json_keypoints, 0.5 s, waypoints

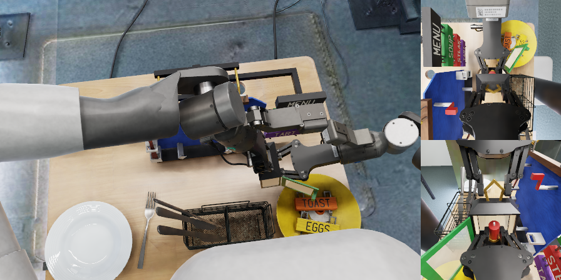R 299 -127 170, 0 95 -31, 100 1 1, 21. L 299 -98 249, 0 -43 -90, -100 1 0, 32. Camera 96 43 912, 36 -5 -93, -13 -99 0
{"right": {"points": [299.7, -240.8, 207.7, 278.6, -127.0, 169.8, 319.9, -126.8, 170.1]}, "left": {"points": [299.5, -46.6, 357.0, 273.0, -97.6, 248.5, 325.1, -98.2, 248.6]}}

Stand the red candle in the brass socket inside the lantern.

{"right": {"points": [299.6, -240.4, 208.7, 272.2, -126.9, 169.9, 326.2, -126.6, 170.3]}, "left": {"points": [299.5, -46.3, 356.9, 289.0, -97.5, 248.4, 309.0, -97.7, 248.4]}}
